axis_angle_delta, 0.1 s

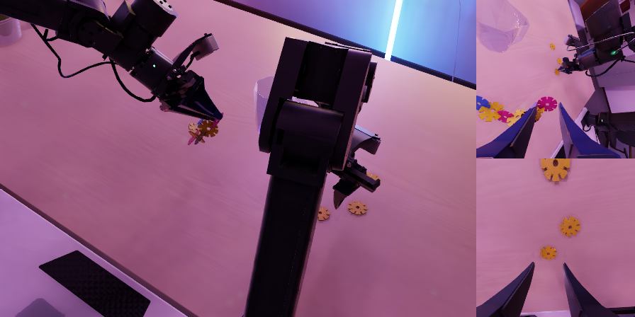R 349 -189 43, -1 0 -100, -14 -99 0, 45. L 301 4 148, 32 -71 -63, -34 -70 62, 31. Camera -268 -476 707, 60 45 -66, 60 -80 0

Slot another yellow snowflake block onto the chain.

right position: 0.0 0.1 -0.8; rotation: -0.34 -0.78 0.53 0.1; gripper: 4.6
left position: 0.0 0.0 0.0; rotation: -0.48 0.52 0.71 0.1; gripper: 0.0
